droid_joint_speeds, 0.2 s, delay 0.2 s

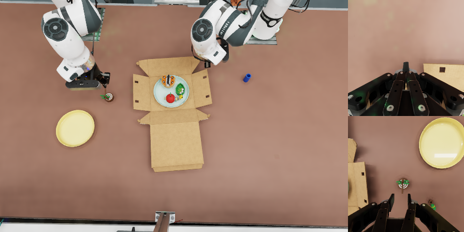R joints 4 3 21 -141 -1 144 24, 431 -315 131, 0 0 -100, 6 -100 0, 36. L joints -70 14 21 -129 -13 119 -132, 256 187 102, -34 22 -91, 94 6 -33, 1. Camera 838 29 927, -32 -1 -95, -2 100 0

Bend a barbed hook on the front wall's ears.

[0.00, 0.00, 0.00, 0.00, 0.00, 0.00, 0.00, 0.60, 0.02, 0.12, -0.07, -0.14, -0.14, 0.22, 0.09, 0.99]
